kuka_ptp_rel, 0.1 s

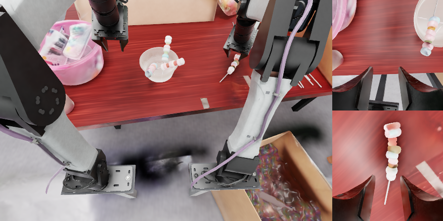R joints -12 120 96 -40 13 18, 458 -309 75, 36 -29 -88, -54 -84 6, 42. L joints -12 96 95 -65 -11 -11, 358 140 210, 43 10 -90, 4 -99 -9, 43. Camera -83 -3 566, 50 -3 -87, -3 -100 1

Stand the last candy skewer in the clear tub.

R: PTP_REL {A1 -0.02, A2 0.03, A3 0.01, A4 -0.06, A5 0.03, A6 -0.03}
R: GRIP(42.5)
L: PTP_REL {A1 0.06, A2 -0.20, A3 -0.23, A4 0.19, A5 0.01, A6 -0.04}
L: GRIP(42.5)
